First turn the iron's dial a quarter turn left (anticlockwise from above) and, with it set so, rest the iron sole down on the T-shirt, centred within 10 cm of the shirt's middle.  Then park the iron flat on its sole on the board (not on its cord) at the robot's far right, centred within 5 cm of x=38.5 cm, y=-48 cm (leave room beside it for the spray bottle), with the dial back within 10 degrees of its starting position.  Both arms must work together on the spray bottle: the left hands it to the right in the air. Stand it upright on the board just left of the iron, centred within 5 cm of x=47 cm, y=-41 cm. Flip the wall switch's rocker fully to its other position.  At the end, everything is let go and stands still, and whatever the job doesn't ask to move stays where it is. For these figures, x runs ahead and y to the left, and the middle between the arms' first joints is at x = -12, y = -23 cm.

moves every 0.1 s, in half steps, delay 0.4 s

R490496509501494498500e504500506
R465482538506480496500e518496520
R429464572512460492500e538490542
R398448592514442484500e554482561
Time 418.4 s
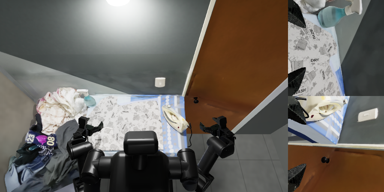C559 R608802378472557577594500534095e574794274 L412802381522556580596501473095e418794260

R373440596516428478500e568470576
R362440586518420475500e577456586
R366450562515418471500e581442587
R386464537512420468500e582428584
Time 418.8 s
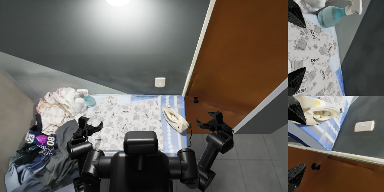C559 R595796389456554571582492557095e580792281 L412802381522556580596501473095e418794260

R416480514508426467500e581416577
R455496494502434465500e575410564
R494504483500444466500e569406551
R525506479498456471500e560408535
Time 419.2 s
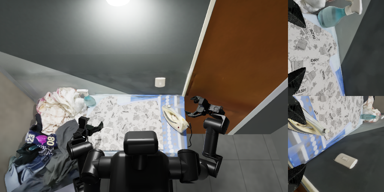C559 R567786402431558543533472590095e595782296 L412802381522556580596501473095e418794260

R546506479496468475500e549416522
R556504480497476480500e540428513
R550500484497484484500e530444507
R537500492497494490500e516466502
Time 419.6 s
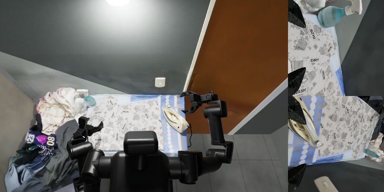C559 R561787398433573514487469594095e608766306 L412802381522556580596501473095e418794260

R516498497e506486500
R504500500
hold
hold
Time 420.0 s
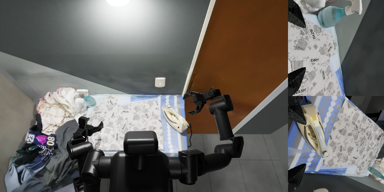C559 R570788395440580505472473592095e614755308 L412802381522556580596501473095e418794260

hold
R499498502501498498500e500498500
R492500505503496497500e500498506
R481500512508492496500e498496512
R468498518513488494500e496494518
R457498525515484493500e493490525
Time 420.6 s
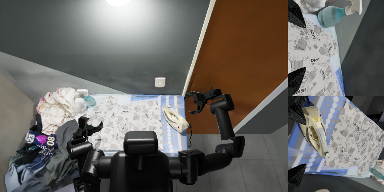C559 R570788395440580504471474592095e614753309 L412802381522556580596501473095e418794260

R445496527518480492500e490488533
R440494529521476491500e489484536
R432492528523472489500e487478540
R428492527524470487500e487474542
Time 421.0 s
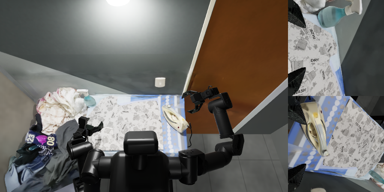C559 R565788398443582506464468587095e613752312 L412802381522556580596501473095e418794260

R425490524524468486500e486468544
R425490517527464484500e484462543
R428490512527460484500e484458543
R435494504525460484500e485452541
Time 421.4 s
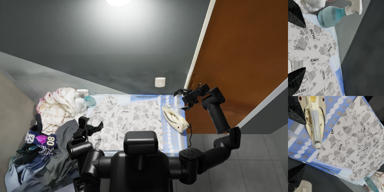C559 R554788403447585508448460576095e612749318 L412802381522556580596501473095e418794260

R443498498524460481500e484448539
R455502490522458480500e485444535
R465504485518458479500e484440532
R483508481515460476500e485436529
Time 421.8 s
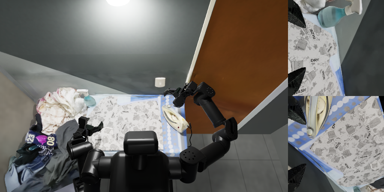C559 R538788405454588511425455548095e608740327 L412802381522556580596501473095e418794260

R499510478513460477500e485434522
R515512476511462476500e488434515
R534512476507468475500e490434509
R544510474505470476500e492434504
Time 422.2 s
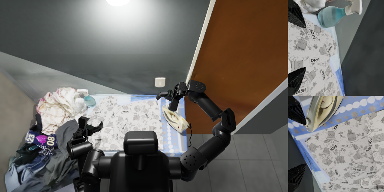C559 R530790401464593511409463518095e606730332 L412802381522556580596501473095e418794260

R555508473502474477500e494438500
R564504472500478477500e493442495
R569500474498482478500e494446493
R569498474497484480500e495450492
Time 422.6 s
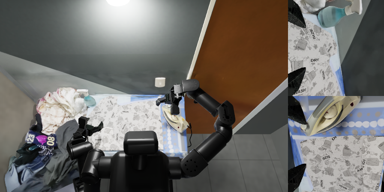C559 R536794395477597508403478493095e604718335 L412802381522556580596501473095e418794260

R566496477496488482500e495456490
R559492479497492486500e497462490
R549492484498494489500e497470490
R536492488497496490500e498478493
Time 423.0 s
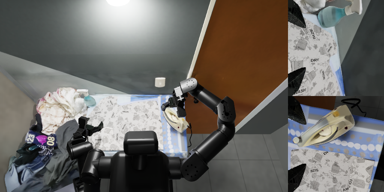C559 R549796389491600503402492479095e603707334 L412802381522556580596501473095e418794260

R520496492498498495500e497488497
R509498499e498494499
hold
hold
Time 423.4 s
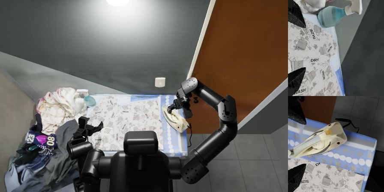C559 R558795386499600501403499475095e602702332 L412802381522556580596501473095e418794260

hold
hold
R500512500500498500492
R500524500500498500492
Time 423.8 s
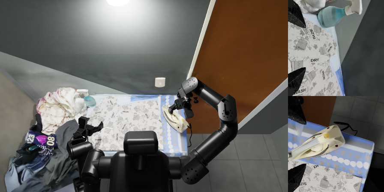C559 R560794385500600500403500475095e602701332 L412802381522556580596501473095e418794260

R498530499500500500493
R498532499
R498532499
R499530497
R497530497
R496530499
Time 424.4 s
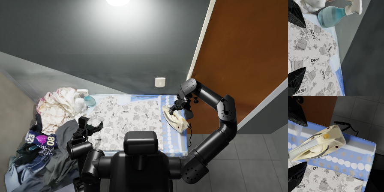C559 R560798386501600501403501474087e602702333 L412802381522556580596501473095e418794260

R499532497497498501500
R498532499
R498532499
R498522499
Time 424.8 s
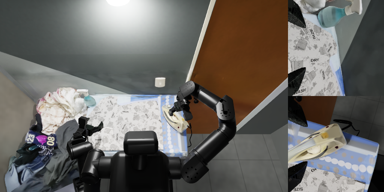C559 R561804386501600501403501474086e602705334 L412802381522556580596501473095e418794260

R498522499
R497526501
R498532499
R498524499
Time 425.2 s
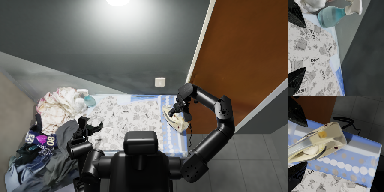C559 R561810386500600500404500473086e601708335 L412802381522556580596501473095e418794260

R498522499
R497522501
R498518499
R498512499
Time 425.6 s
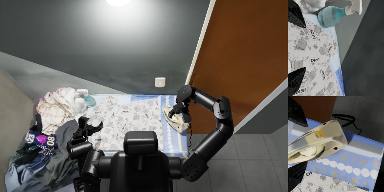C559 R561815386500600500404500473086e601710336 L412802381522556580596501473095e418794260

R497506501500498500468
R497502501500498500468
R498502499500500500472
R498504499500500500487
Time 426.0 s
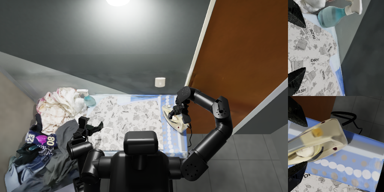C559 R561818386500600500404500473086e601712337 L412802381522556580596501473095e418794260

R502506501500482500493
R502504501500464500493
R502504501500460500493
R502504501501462498490
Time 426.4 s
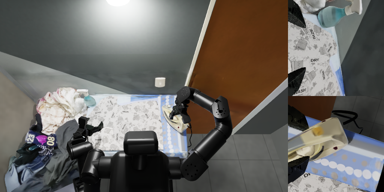C559 R560818386500600500404500473063e600712337 L412802381522556580596501473095e418794260

R503504499501464498490
R503504499501466498490
R503504499501466498490
R503504499501466498490
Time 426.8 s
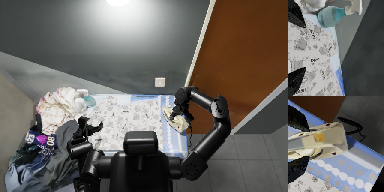C559 R560819386499600499415499448063e599712338 L412802381522556580596501473095e418794260

R503504499501468498490
R504504500500468500490
R504504500500466500490e501480496
R504504500503466499490e500478494
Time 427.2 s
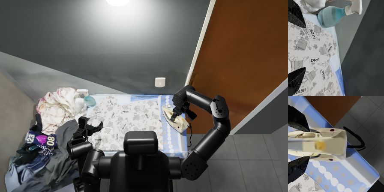C559 R560819386500600500430499428063e599712339 L412802381522556580596501473095e418794260

R504502500501478498490
R504502500501494498490
R504502500501500498519
R504502500501500498519
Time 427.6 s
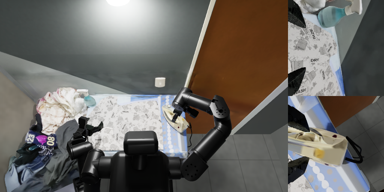C559 R560819386499600500449499414063e599710338 L412802381522556580596501473095e418794260

R503500499500500500516
R501498498500500500507
R501498498500522500500
R500498500500544500500
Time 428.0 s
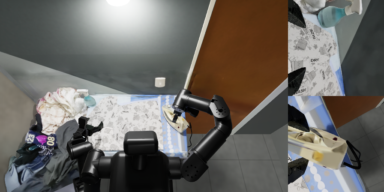C559 R560819386500600500452500412073e599708338 L412802381522556580596501473095e418794260

R499500504499550502500
R499500504499548502500
R499500504500550500500
R501500503500552500500
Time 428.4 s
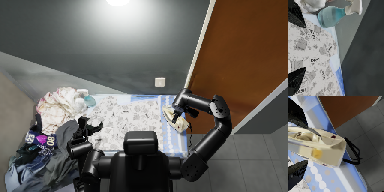C559 R561819386501600500439500421081e599710338 L412802381522556580596501473095e418794260

R506504502500558500500
R508504501500562500500
R508500503501536498474
R506498502501510498474
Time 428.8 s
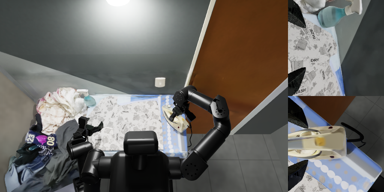C559 R560818386500600500415500448081e599712338 L412802381522556580596501473095e418794260

R499500502500500500478
R501502503500500500488
R501502503500482500487
R501502503500464500487
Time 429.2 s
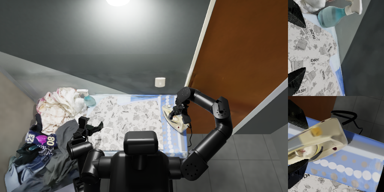C559 R560819386500600500404500473068e601713337 L412802381522556580596501473095e418794260

R499502502500460500490
R499502502501462498490
R499502502503464499490
R499502502502466501490
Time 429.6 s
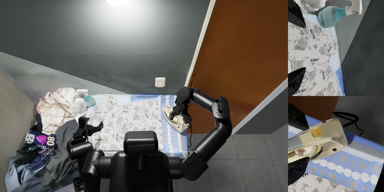C559 R560819386500600499408499460068e600713338 L412802381522556580596501473095e418794260

R501502503500468500490
R501502503501468498490e495484502
R499502502503468499490e496480500
R501500503503466499490
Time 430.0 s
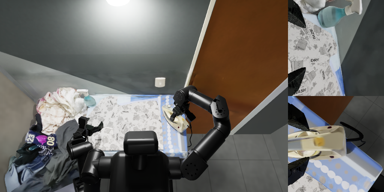C559 R560819386500600500422499437068e599712339 L412802381522556580596501473095e418794260

R501500503501464498490
R502500501501464498490
R502500501502480501490
R501500503
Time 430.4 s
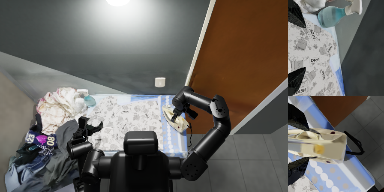C559 R560819386500600499439499421068e599710338 L412802381522556580596501473095e418794260

R501500503500500500514
R501500503501500498513
R500498500501500498511
R498496499500500500505
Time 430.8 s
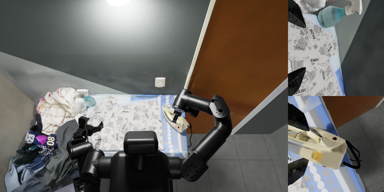C559 R560819386499600500452499412068e599708338 L412802381522556580596501473095e418794260

R497482503500514500500
R496466505500528500500
R494460511502532501500
R494460511502532501500
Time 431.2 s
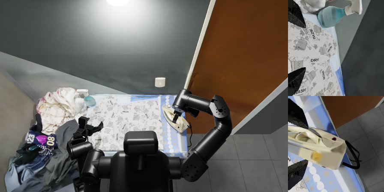C559 R561819386500600500452500412080e599708338 L412802381522556580596501473095e418794260

R494460511502532501500
R496458511503534499500e487468501
R498474510503520499500e489472502
R507488511
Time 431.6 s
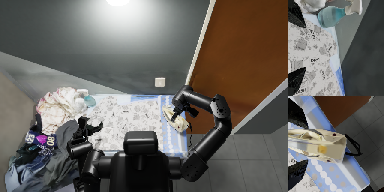C559 R560813386500600499436499423080e598707338 L412802381522556580596501473095e418794260

R503498503
hold
hold
hold
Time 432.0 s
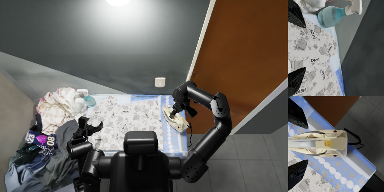C559 R559807387500600500424500436080e597704338 L412802381522556580596501473095e418794260

R499498502498500499470
R499498502498500499470
R500500500500500500460
R500500500500500500460
R500500500499500502460
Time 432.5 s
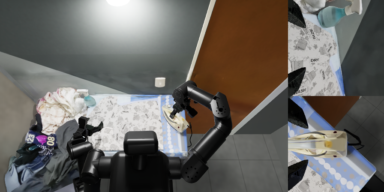C559 R559807387500600500424500436076e597703338 L412802381522556580596501473095e418794260

R500500500500500500464
R500500500500500500465
R500500500500500500465
R500500500500500500465
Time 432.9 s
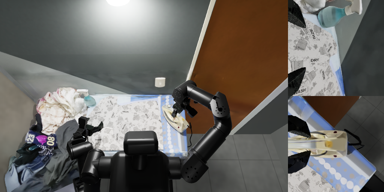C559 R559807387500600500424500435036e596703338 L412802381522556580596501473095e418794260

R500472500
R500444500
R497408508e487438484
R492388516e482426479
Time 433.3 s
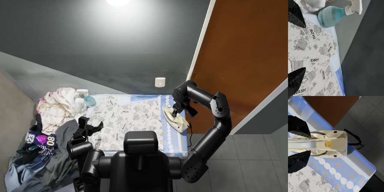C559 R559807387500600500424500436036e596702338 L412802381522556580596501473095e418794260

R497422514
R501466513
R500492504
R499494504
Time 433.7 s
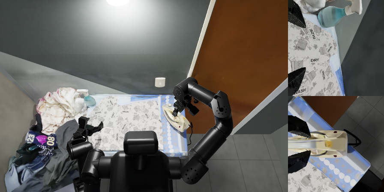C559 R559797386500600497423498436036e596698337 L412802381522556580596501473095e418794260

R497494503
R497494503
R499494504
R499496504
